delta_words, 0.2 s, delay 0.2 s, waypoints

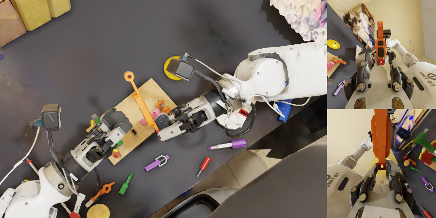R -6 713 144, -87 0 -50, -25 86 44, 24. L -80 684 162, 73 -13 67, 24 -86 -44, 44. Camera 1001, 0 96 27, 100 0 0

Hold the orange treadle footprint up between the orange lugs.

R down 1 tipaway 0 close 24 L right 15 up 4 away 15 tipaway 0 open 1
